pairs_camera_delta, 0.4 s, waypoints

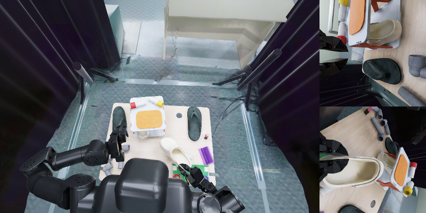R 128 363 987, -56 -21 80, 71 -62 33, 6. L -236 132 1045, -3 -34 94, -100 8 -1, 16. Camera 1233, 1 -44 -90

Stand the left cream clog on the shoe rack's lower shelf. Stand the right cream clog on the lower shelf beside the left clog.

R: position x=-42 y=+2 z=+42 rotation rx=-0.6 ry=-1.4 rz=-2.4 grip=-6 | L: position x=-59 y=-40 z=-8 rotation rx=+0.0 ry=+0.4 rz=-0.1 grip=+1
